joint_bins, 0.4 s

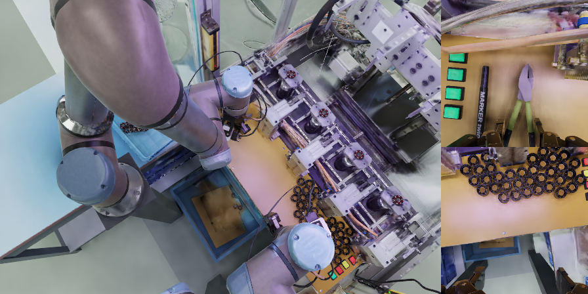R joints 90 -97 149 -142 -90 190, 289 -119 354, -1 0 -100, -17 -99 0, 88. L joints 71 -64 139 -166 -90 -202, 409 255 242, 0 0 -100, 7 -100 0, 39. Camera 175 -14 1178, 16 23 -96, 83 -56 0

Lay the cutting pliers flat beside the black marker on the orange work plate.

128 128 128 128 128 128 255 128 132 128 124 128 128 0
